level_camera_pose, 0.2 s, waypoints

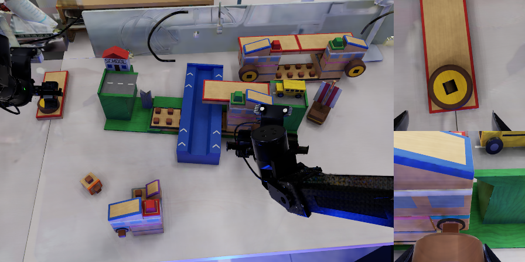R 159 638 429, 4 49 87, 100 2 -6, 51. L -372 631 515, 1 87 50, 100 0 -2, 70. Camera 710, 1 83 56, 100 -1 0
R540659357504549587600502494051 L407658379501587550600500498070

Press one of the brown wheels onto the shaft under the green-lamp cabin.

R540659358504549587600501494011 L407658379501587550600500498071
